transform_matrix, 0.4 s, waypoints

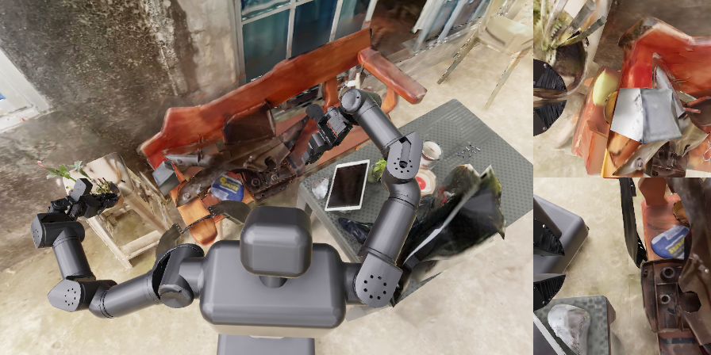R 489 -131 220, -8 29 -95, 45 -84 -30, 19. L 362 637 81, 58 -38 -71, -61 -79 -8, 9. Camera -151 22 1223, 49 0 -87, 3 -100 1
right matrix: 0.889 0.451 -0.079 0.489 0.453 -0.842 0.294 -0.131 0.066 -0.297 -0.953 0.220; gripper: 0.019
left matrix: 0.533 -0.612 0.585 0.362 -0.483 -0.787 -0.383 0.637 0.695 -0.078 -0.715 0.081; gripper: 0.009

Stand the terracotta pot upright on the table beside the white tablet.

right matrix: 0.890 0.450 -0.079 0.489 0.452 -0.842 0.294 -0.131 0.066 -0.297 -0.953 0.220; gripper: 0.018
left matrix: 0.475 -0.689 0.547 0.403 -0.535 -0.720 -0.442 0.569 0.698 -0.083 -0.711 0.169; gripper: 0.000
